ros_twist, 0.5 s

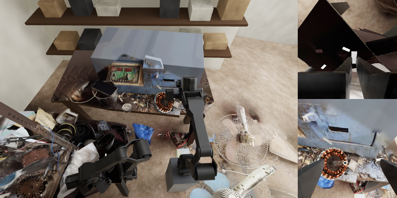R 348 -151 279, 77 0 -64, 0 -100 -1, 86. L -12 323 36, 14 11 -98, -65 76 0, 5. Camera -174 36 981, 57 -1 -82, -6 -100 -3

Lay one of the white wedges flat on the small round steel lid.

right_twist: {linear: {x: 0.000, y: 0.000, z: 0.000}, angular: {x: 0.00, y: 0.00, z: 0.00}}
right_gripper: {position: 0.086}
left_twist: {linear: {x: -0.001, y: 0.000, z: 0.011}, angular: {x: 0.00, y: 0.00, z: 0.00}}
left_gripper: {position: 0.000}
